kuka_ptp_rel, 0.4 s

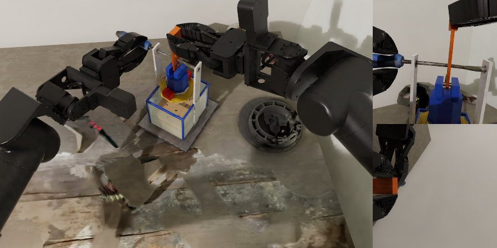R joints -66 -20 57 -82 -57 26 14, 620 152 325, 44 87 -21, 89 -45 0, 26. L joints -24 42 -15 -93 -38 -11 -22, 657 248 250, 88 -43 -18, -20 0 -98, 23. Camera 150 59 777, 50 8 -86, 15 -99 0

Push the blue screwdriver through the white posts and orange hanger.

R: GRIP(0.0)
L: PTP_REL {A1 0.69, A2 -0.45, A3 -0.07, A4 -1.47, A5 -0.57, A6 1.17, A7 -0.29}
L: GRIP(0.0)
